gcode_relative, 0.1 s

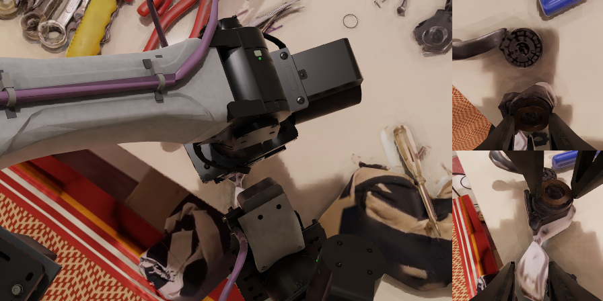R 204 -37 17, 38 73 -57, 89 -46 -1, 25. L 251 11 47, -1 -1 -100, 86 -51 0, 25. Camera 131 -56 784, 15 10 -98, 54 -84 0

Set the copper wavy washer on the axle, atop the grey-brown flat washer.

T1 G91 G1 X0.0 Y0.0 Z0.0 A0.0 B0.0 C0.0 S21.3
T2 G91 G1 X0.0 Y0.0 Z0.0 A0.0 B0.0 C0.0 S24.7
